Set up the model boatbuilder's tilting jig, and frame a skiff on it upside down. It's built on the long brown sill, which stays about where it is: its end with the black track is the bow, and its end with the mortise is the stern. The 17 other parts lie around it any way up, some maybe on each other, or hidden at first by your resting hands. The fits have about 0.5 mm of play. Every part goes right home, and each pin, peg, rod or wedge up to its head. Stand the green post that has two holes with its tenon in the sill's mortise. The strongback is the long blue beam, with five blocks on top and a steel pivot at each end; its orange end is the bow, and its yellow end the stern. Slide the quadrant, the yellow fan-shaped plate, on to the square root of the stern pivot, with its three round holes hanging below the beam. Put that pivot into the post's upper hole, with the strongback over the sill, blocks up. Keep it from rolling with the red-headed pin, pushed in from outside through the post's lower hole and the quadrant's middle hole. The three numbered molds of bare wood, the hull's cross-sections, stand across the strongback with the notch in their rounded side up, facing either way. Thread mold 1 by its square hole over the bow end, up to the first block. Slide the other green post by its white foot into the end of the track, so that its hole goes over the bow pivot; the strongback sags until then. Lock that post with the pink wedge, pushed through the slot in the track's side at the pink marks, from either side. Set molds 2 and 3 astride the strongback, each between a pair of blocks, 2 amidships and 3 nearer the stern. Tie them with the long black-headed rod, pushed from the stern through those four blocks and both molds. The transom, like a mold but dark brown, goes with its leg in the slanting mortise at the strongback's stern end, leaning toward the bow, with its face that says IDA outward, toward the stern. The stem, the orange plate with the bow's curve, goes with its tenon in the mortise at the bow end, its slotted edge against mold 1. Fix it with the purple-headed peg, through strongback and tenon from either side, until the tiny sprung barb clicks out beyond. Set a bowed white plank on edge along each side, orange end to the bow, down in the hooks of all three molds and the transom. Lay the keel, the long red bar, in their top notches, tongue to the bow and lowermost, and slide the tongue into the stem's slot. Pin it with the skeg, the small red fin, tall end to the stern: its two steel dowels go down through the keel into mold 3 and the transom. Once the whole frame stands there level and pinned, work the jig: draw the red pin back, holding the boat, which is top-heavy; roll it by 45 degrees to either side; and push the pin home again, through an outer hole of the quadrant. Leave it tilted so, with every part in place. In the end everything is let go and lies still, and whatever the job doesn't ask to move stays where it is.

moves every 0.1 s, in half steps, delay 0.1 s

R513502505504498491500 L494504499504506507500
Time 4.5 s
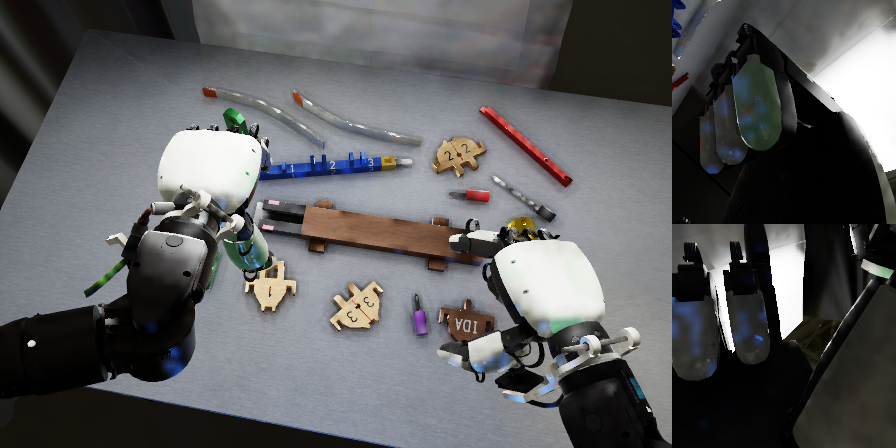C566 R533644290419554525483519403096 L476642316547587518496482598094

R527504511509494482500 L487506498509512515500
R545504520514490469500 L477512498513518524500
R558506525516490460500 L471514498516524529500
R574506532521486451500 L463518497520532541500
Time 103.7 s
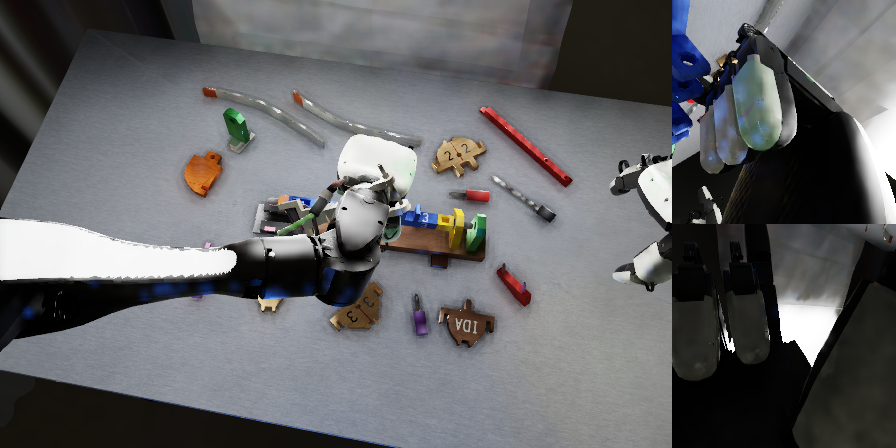C566 R590655315451585520490517402089 L517671327540592495517498599014

L514498499
L514498499
L510498500
L508498498
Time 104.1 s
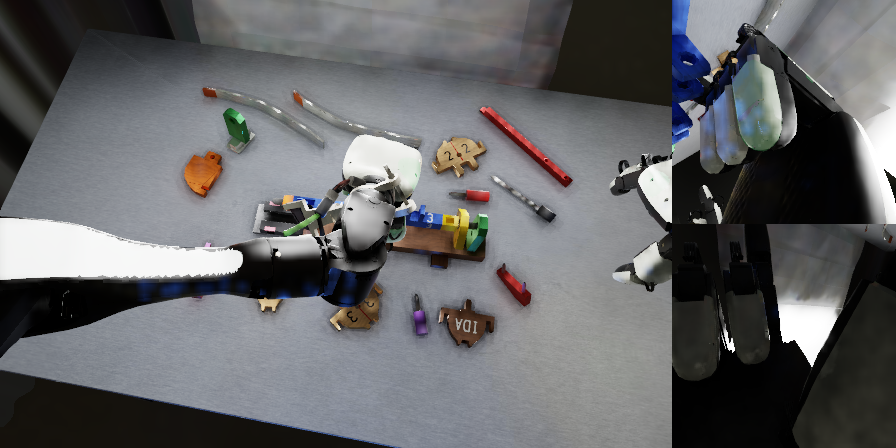C566 R590655315451585520490517402089 L519671327540592495517498599014

L506498499
L506498499
L506498499
L506500499
L504500499
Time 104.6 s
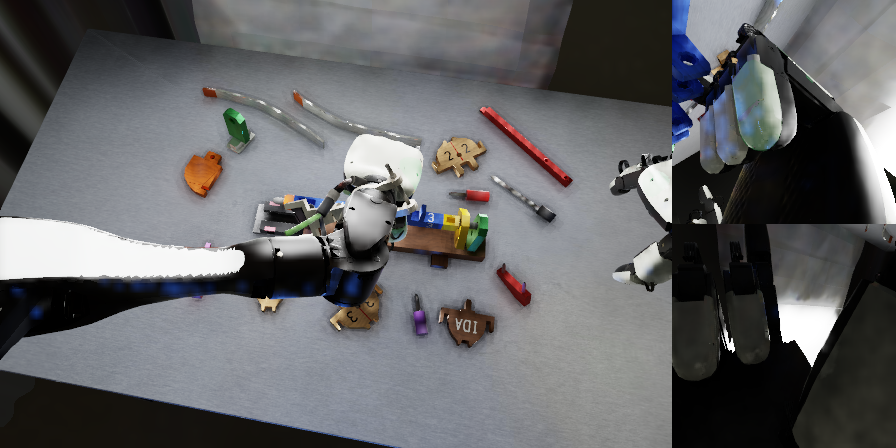C566 R590655315451585520490517402089 L519671327539592495516498599014

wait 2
L506500499
L509500496
L512500498
L514500497
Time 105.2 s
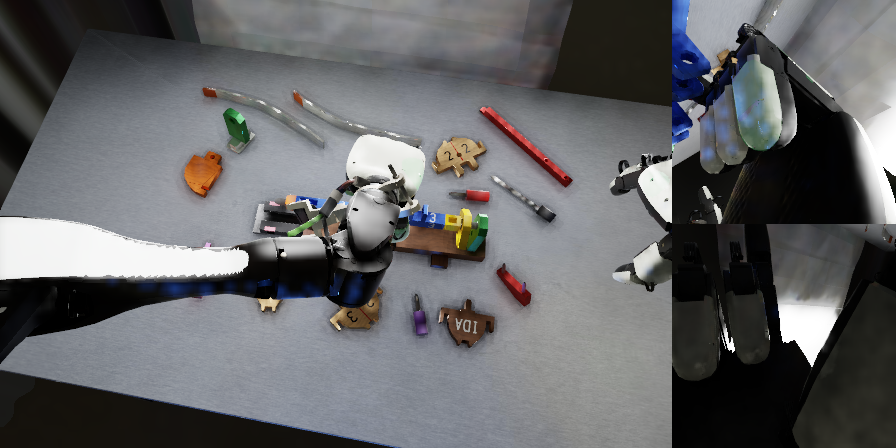C566 R590655315451585520490517402089 L521671327540592495517498599014

L512498498
L510498498
L506498499
hold
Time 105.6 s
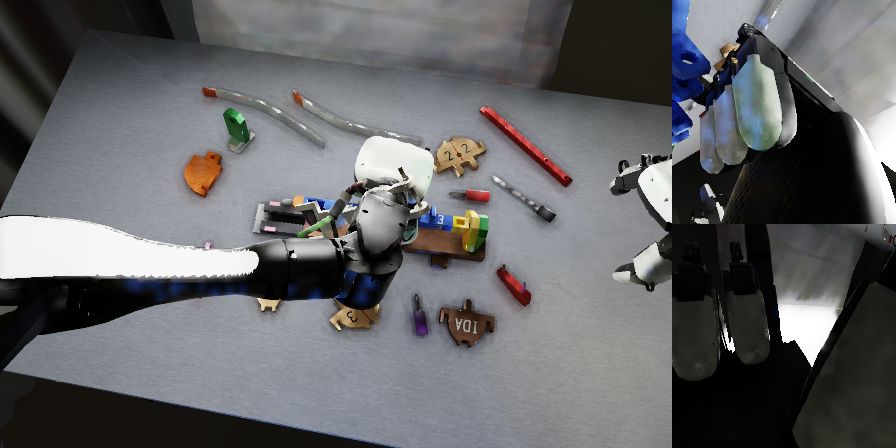C566 R590655315451585520490517402089 L522671326539592495516498599014

hold
hold
R488508513496498503496
R475514526493498504500
R454524546489496506484
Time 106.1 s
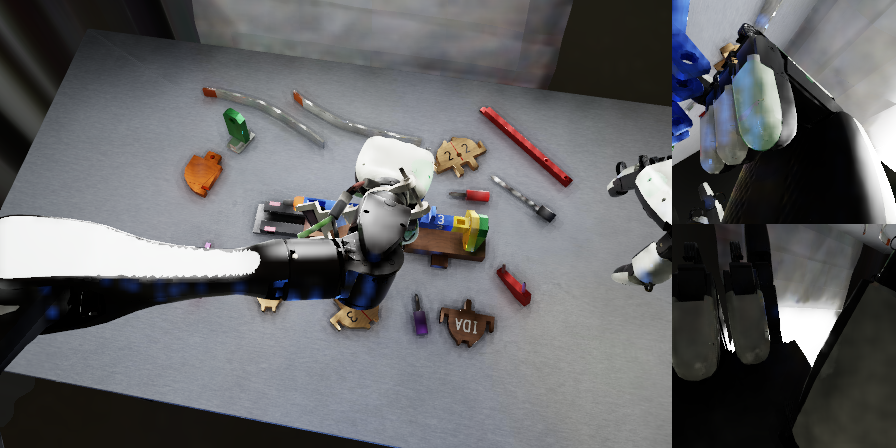C566 R589657316452586516491514401089 L522671326539592495516498599014

R438530559486496513486
R421538575480494514471
R411542585475490515477
R403544587473488520468
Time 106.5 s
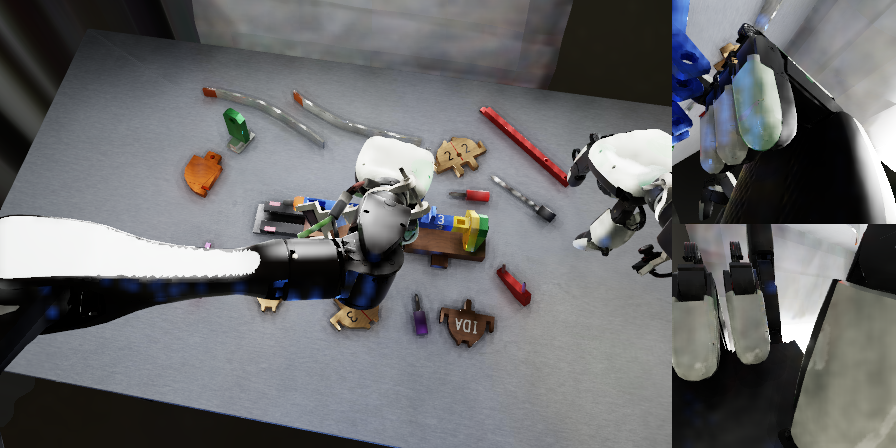C566 R577664329445583503494500400061 L522671326539592495516498599014

R406546582477486519477
R417546564480490522487
R427544551480492524500
R449546531489494515500
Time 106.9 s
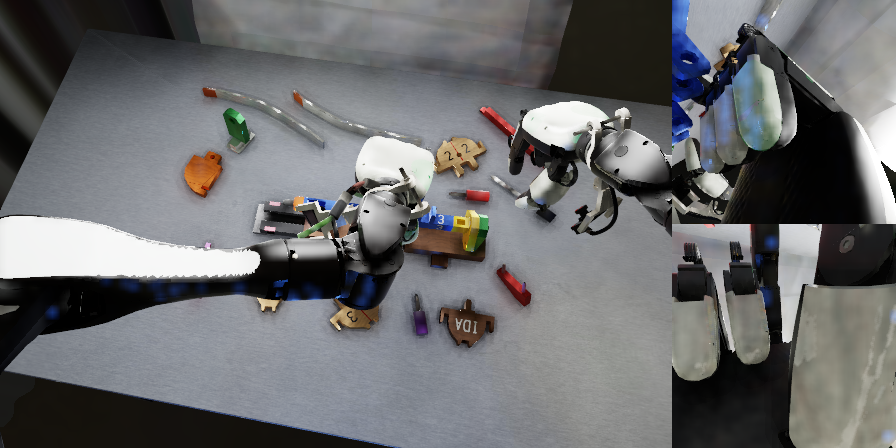C566 R562673342438577486505486401038 L522671326539592495516498599014

R464546515493498507500
R478542500
R487532498
R492516500
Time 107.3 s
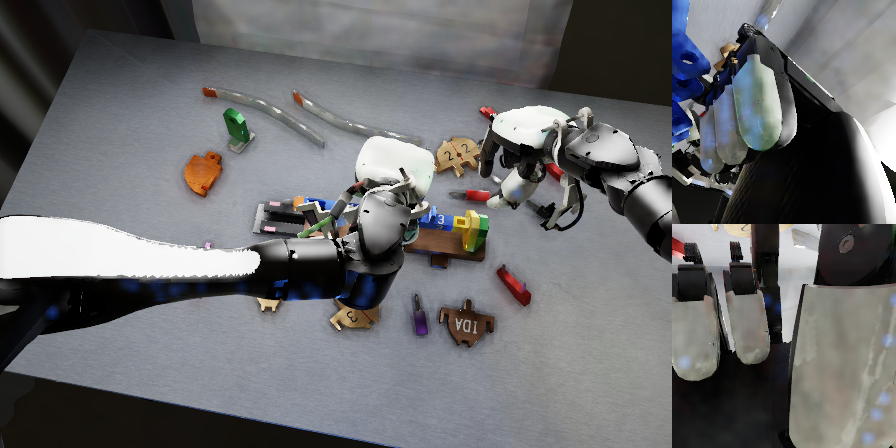C566 R557681343436575482507483402038 L522671326539592495516498599014

R498504502
hold
hold
hold
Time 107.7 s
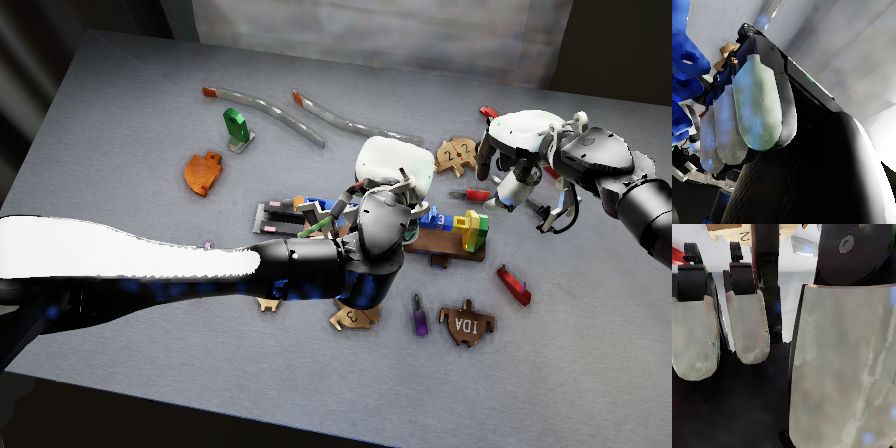C566 R557682343435574482507483402038 L522671326539592495516498599014

hold
R498508502502502502500
R496516503
R494522499
R489522498
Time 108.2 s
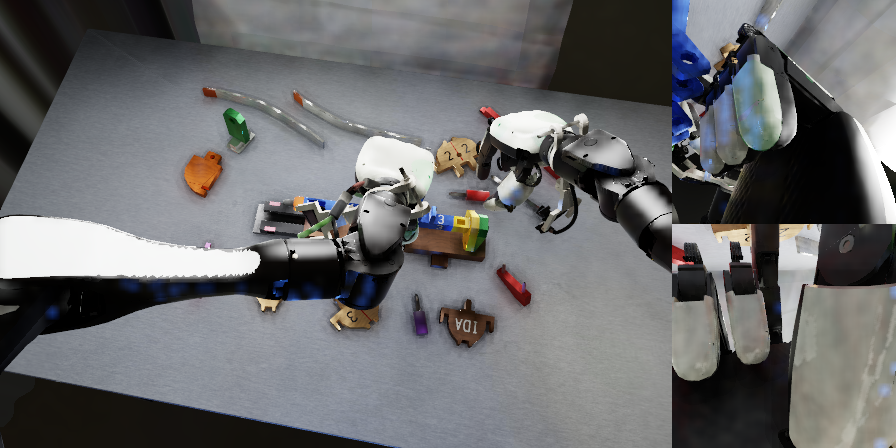C566 R557684344435574484506484401038 L522671326539592495516498599014

R489518498
R491516498
R498510498
R497510496
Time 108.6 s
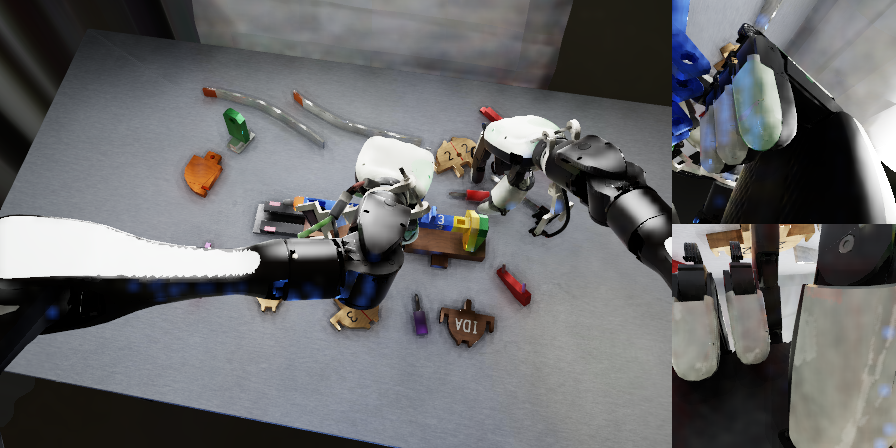C566 R556685344434574485505484401038 L522671326539592495516498599014

R497510496
R497510495
R497508495
R497508495
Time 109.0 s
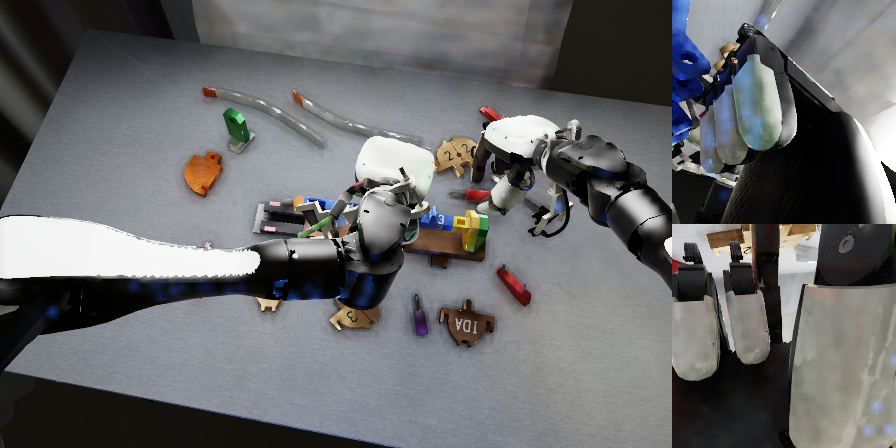C566 R556685344434573485505484401037 L522671326539592495516498599014

R499508496
R499508496
R499508496
R499508496
R499508496
R499506496
R499506496
R499506496
R499506496
R499506496
R499506496
R499506496
R499506496
R499504496
R499502496502498498500
R499502496502498498464
R499502496500498500464
R499500496498500502480
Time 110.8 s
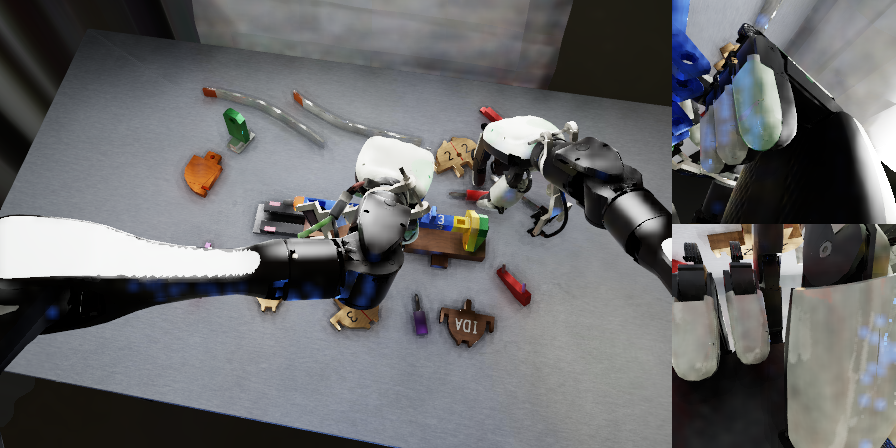C566 R556686344436575485505485401013 L522671326539592495516498599014

R500496500498500502491
R500494500500500502491
R500496500500498500491
R498492500
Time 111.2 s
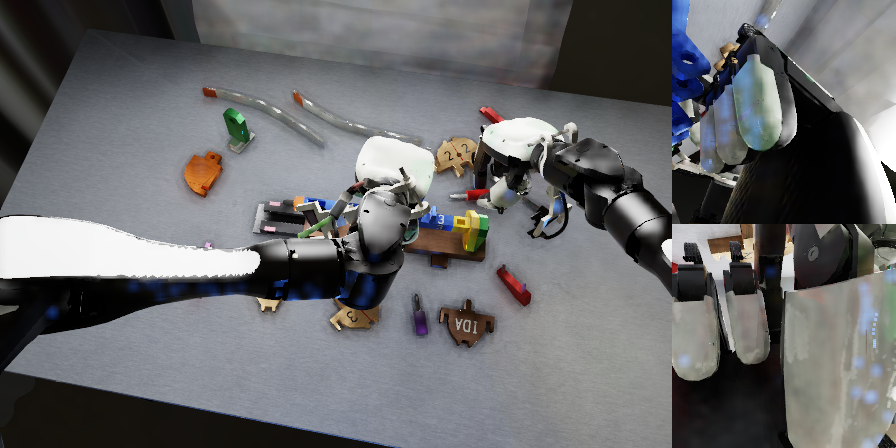C566 R556686343435575484506484401013 L522671326539592495516498599014

R503490504
R501480504
R503472505
R503466505
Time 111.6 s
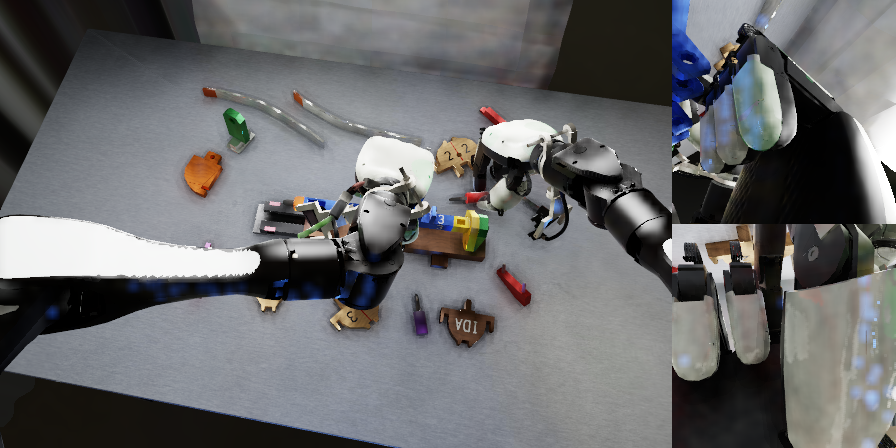C566 R555685342436575482507483402013 L522671326539592495516498599014

R504458509
R504464511
R504472511
R502480510
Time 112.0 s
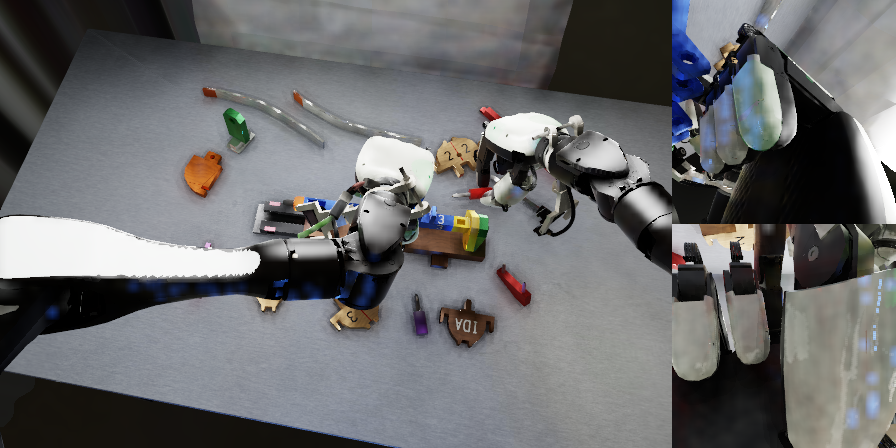C566 R556682342437575482507483402013 L522671326539592495516498599014

R502484508
R500486508
R500486508
R500488508
R500488508
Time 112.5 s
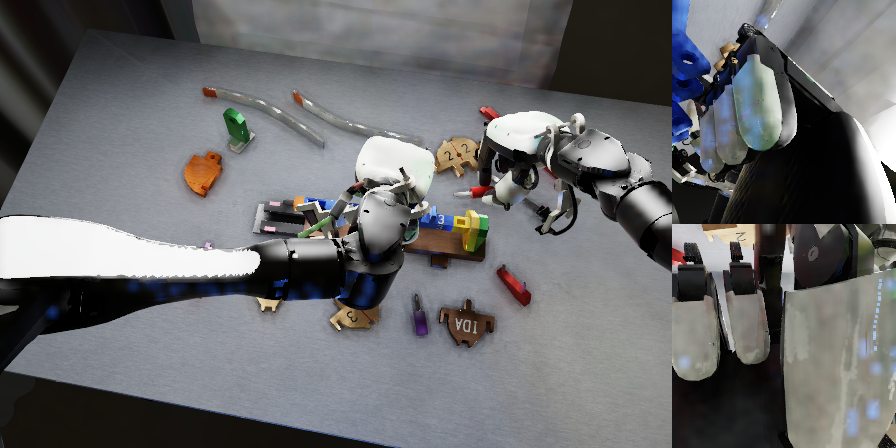C566 R556681342437575483507483402013 L522671326539592495516498599014

R499490506
R501494504
hold
hold
